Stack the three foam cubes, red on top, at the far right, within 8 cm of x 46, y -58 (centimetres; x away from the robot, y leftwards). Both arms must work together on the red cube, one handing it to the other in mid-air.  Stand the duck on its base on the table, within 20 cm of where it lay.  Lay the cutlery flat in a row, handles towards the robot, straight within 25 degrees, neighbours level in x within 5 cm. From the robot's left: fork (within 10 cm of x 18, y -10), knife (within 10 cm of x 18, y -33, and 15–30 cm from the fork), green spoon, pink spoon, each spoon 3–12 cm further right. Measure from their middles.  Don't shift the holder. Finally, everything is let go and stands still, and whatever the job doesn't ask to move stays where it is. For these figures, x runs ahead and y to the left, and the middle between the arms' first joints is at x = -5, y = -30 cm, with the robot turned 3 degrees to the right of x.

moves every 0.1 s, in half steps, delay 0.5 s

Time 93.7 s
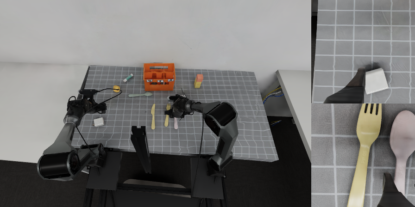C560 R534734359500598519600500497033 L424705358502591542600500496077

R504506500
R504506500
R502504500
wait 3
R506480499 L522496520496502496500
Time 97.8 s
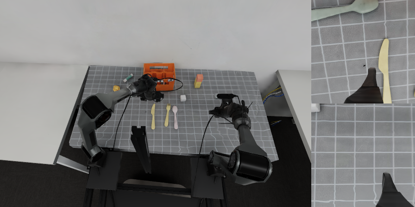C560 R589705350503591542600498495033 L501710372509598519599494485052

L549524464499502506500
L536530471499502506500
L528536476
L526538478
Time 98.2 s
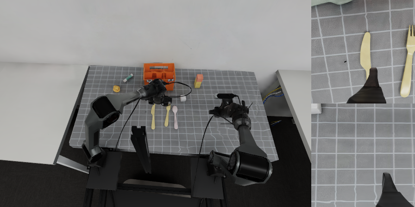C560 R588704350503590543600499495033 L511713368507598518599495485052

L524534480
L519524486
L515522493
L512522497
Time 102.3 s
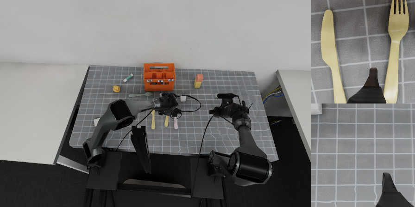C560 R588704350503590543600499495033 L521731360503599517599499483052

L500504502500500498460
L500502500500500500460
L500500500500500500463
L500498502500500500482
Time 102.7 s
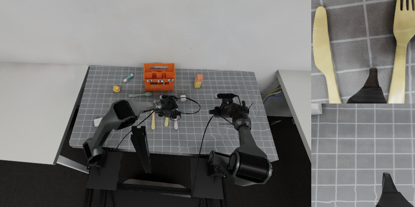C560 R588704350503590543600499495033 L521736360503599517598500483052

L500498502500500500486
L500500502500500500486
L500498502500500500486
L500486500
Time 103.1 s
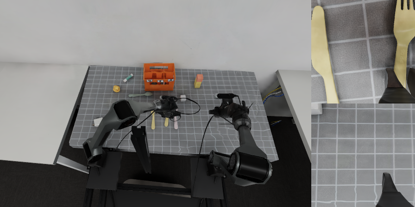C560 R588704350503590543600499495033 L521736360503598517598500482015

L498472500
L498454500
L500436502
L502444502
L502462500
L500480498
L500484498
L502484498
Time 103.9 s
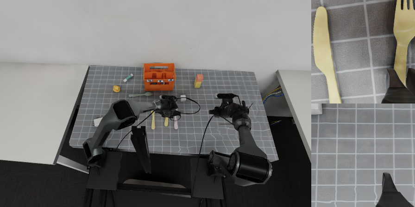C560 R588704350503590543600499495033 L521733360503598517598500483015

L502484498
L502484498
L502484498
L502484498
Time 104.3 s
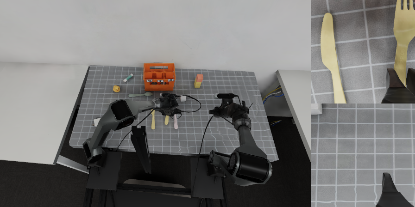C560 R588704350503590543600499495033 L521730361503598518598500482015

L502486498
L502488498
L502488500
L502488498
L502488498
L502488498
L502490500
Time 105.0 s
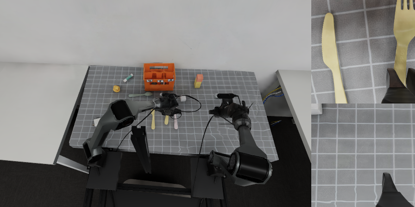C560 R588704350503590543600499495034 L521729361503598518598500482015

L502490498
L502490500
L502492500
L502492500
L502492500
L502492500
L502494500
L500494500
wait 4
L473496512
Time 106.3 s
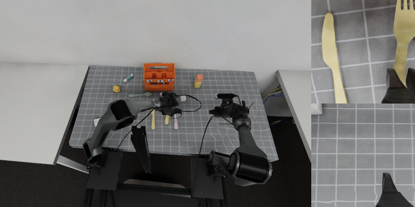C560 R588704350503590543600499495034 L521728360503598518598500482015

L446492523500496500490
L423490533
L438496529
L440498525500496498490
L434498522
L421498521500496498490
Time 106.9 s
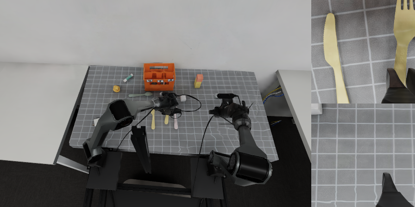C560 R588704350503590543600499495034 L518727361503598517598500482015

L439500519
L439500515
L433500510502498498490
L420500509502498498490
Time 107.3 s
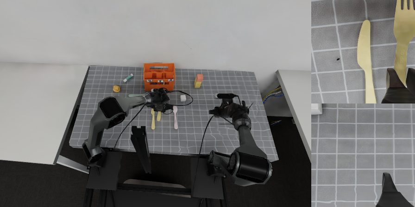C560 R588704350503590543600499495034 L507725365502599516599500485015

L439502509
L438504503502496500490
L430506498
L417506495502496500490
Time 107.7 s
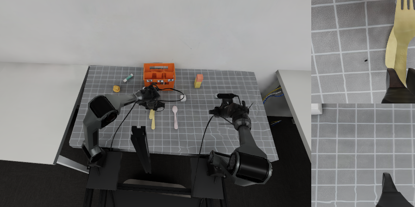C560 R588704350503590543600499495034 L495723367502599516599500486015

L436506500
L437508495502496498490
L433510488
L420510483502496498490
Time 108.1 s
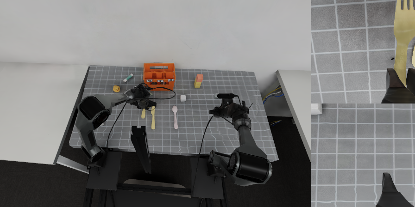C560 R588704350503590543600499495034 L484723367502599516599500489015

L441510487
L442512483
L438516475502496498490
L433518472
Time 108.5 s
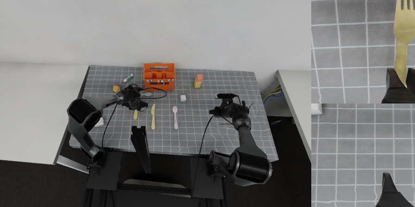C560 R588704350503590543600499495034 L472723365501599517600500491015

L450516478
L471528488502498500490
L484536495
L488540497
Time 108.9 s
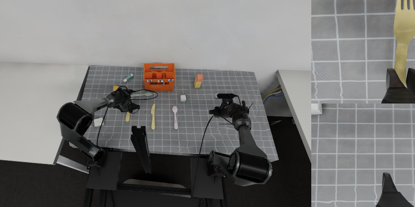C560 R588704350503590543600499495034 L461723362501599517600500493015

L488540499
L490536499
L492532499
L494530499
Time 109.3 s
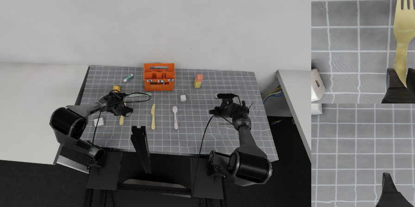C560 R588704350503590543600499495034 L454726359502599517600499494015

L494528499
L494528499
L496528498
L496524498
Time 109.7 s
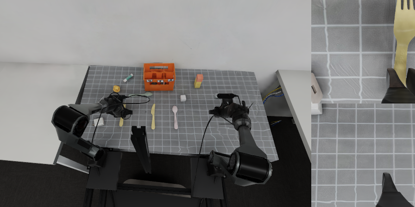C560 R588704350503590543600499495034 L453730358502598518600499494015

L496518498498498500522
L496514498498498500522
L496512498498498500516
L496512498
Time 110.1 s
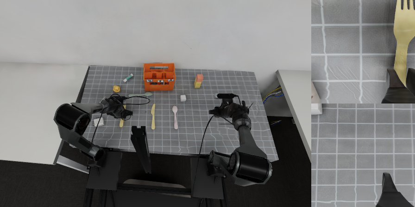C560 R588704350503590543600499495034 L453733358502598518600499494015

L496512498
L496512498
L496512498
L496512498
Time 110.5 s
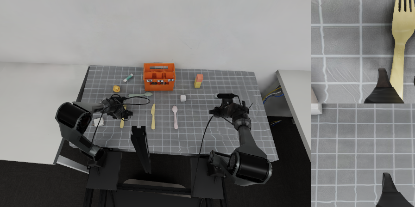C560 R588704350503590543600499495034 L453734358502598518600499494035

L498508496
L498508496
L498508496
L498508496
L498508496
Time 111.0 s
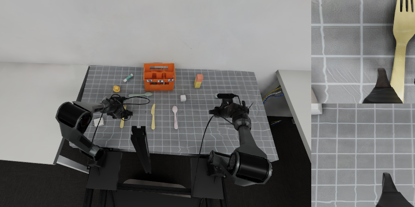C560 R588704350503590543600499495034 L453734359502598518600499495035

L498508496
L498506496
L498504498
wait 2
L500472502500502500500
L500442504498506500500
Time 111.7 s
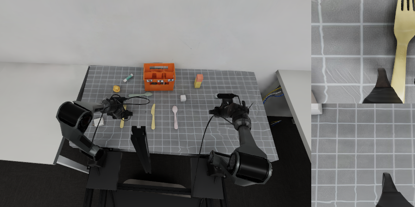C560 R588704350503590543600499495034 L453735358502598517600499495035

L510442519496522500500
L517458529492536501500
L523474536492546497500
L528484540490548497500
L528488540492550495505
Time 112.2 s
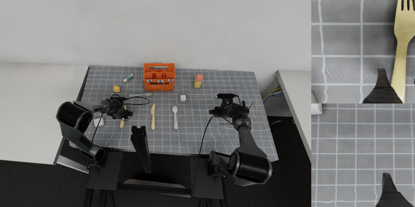C560 R588704350503590543600499495034 L453733359502598518600499494035

L530488540491550493505
L529488538493552491500
L530486540495552488500
L530486540499552486500
